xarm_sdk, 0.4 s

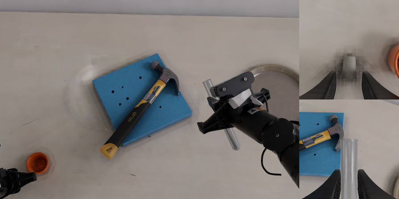R 401 -169 155, 62 36 -69, 49 -87 -1, 19. L 239 316 22, 28 6 -96, 23 -97 0, 32. Camera 86 -24 886, 39 1 -92, 1 -100 0
right.set_servo_cartesian([400.6, -169.3, 155.2, -179.2, -46.0, 28.7])
right.set_gripper_position(164)
left.set_servo_cartesian([238.7, 316.4, 21.9, 179.8, -16.6, 13.6])
left.set_gripper_position(270)

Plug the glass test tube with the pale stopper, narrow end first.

right.set_servo_cartesian([400.6, -169.3, 155.1, -179.2, -46.0, 28.7])
right.set_gripper_position(67)
left.set_servo_cartesian([236.5, 316.1, 16.8, 180.3, -15.9, 13.2])
left.set_gripper_position(273)
